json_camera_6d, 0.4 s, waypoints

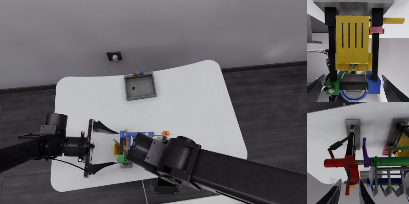R 34 131 574, 0 3 100, -100 0 0, 28. L -121 143 614, 93 11 35, -3 -93 38, 87. Camera 743, 0 -37 -93
{"right": {"position": [0.034, 0.131, 0.574], "rotation": [0.004, 0.999, -0.033, -1.000, 0.004, -0.003], "gripper": 0.028}, "left": {"position": [-0.121, 0.143, 0.614], "rotation": [-0.363, 0.361, 0.859, -0.031, -0.926, 0.376], "gripper": 0.087}}

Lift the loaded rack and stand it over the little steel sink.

{"right": {"position": [0.035, 0.132, 0.591], "rotation": [0.005, 0.999, -0.032, -1.000, 0.005, -0.003], "gripper": 0.028}, "left": {"position": [-0.105, 0.145, 0.620], "rotation": [-0.362, 0.357, 0.861, -0.030, -0.928, 0.372], "gripper": 0.088}}
